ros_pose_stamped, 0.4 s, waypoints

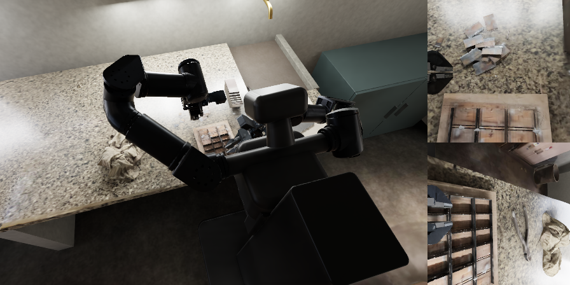R 198 62 34, -3 77 -63, 100 2 -2, 19. L 385 177 69, 27 1 -96, -96 -2 -27, 4. Camera -270 266 904, 51 -14 -85, -26 -96 0
right_pose: {position: {x: 0.1977, y: 0.0618, z: 0.0341}, orientation: {x: -0.634, y: -0.643, z: -0.294, w: 0.312}}
right_gripper: {position: 0.0192}
left_pose: {position: {x: 0.3847, y: 0.1769, z: 0.0692}, orientation: {x: -0.707, y: 0.694, z: -0.096, w: 0.100}}
left_gripper: {position: 0.0037}

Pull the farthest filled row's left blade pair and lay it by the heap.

right_pose: {position: {x: 0.1954, y: 0.0526, z: 0.0175}, orientation: {x: -0.648, y: -0.644, z: -0.272, w: 0.304}}
right_gripper: {position: 0.0183}
left_pose: {position: {x: 0.4639, y: 0.2013, z: 0.0559}, orientation: {x: -0.692, y: 0.674, z: -0.181, w: 0.188}}
left_gripper: {position: 0.0000}
